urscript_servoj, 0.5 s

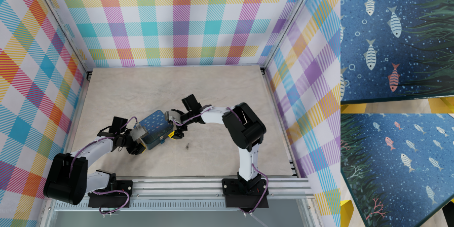R joints 36 114 63 -6 -42 -48, 295 31 54, -5 78 -63, 100 8 3, 92. L joints -14 71 25 -20 23 35, 216 184 40, 27 -47 -84, -82 -57 6, 62. Camera -165 9 966, 51 2 -86, -1 -100 -3
servoj([0.6213, 1.9896, 1.0973, -0.1106, -0.7285, -0.8386]) # right
rq_move(6) # right
servoj([-0.2367, 1.2372, 0.4372, -0.3501, 0.4001, 0.6125]) # left
rq_move(88) # left

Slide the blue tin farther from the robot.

servoj([0.6005, 1.8938, 0.8813, 0.1060, -0.5907, -0.6115]) # right
servoj([-0.2370, 1.5573, 0.7000, -0.3230, 0.4548, 0.7984]) # left
rq_move(89) # left
